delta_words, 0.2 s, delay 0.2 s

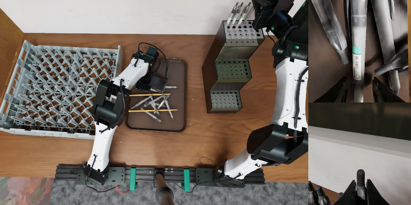R 325 470 515, -35 14 93, 94 0 35, 10. L -49 885 396, -1 100 -1, -27 -1 -96, 25. Camera 906, -1 94 34, 100 1 0

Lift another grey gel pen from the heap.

R down 3 tipright 1 close 10 L right 1 down 4 tipaway 0 close 1
